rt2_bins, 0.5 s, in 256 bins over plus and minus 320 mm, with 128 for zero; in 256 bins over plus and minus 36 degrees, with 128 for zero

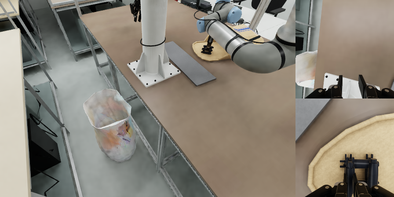R 410 -65 49, 0 0 -100, 82 58 0, 12. L 9 245 235, -26 2 -97, 96 12 -25, 33. Camera -474 -682 634, 34 57 -75, 85 -52 -2

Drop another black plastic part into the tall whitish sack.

0 128 128 140 128 128 128 255 128 128 128 128 128 128 160
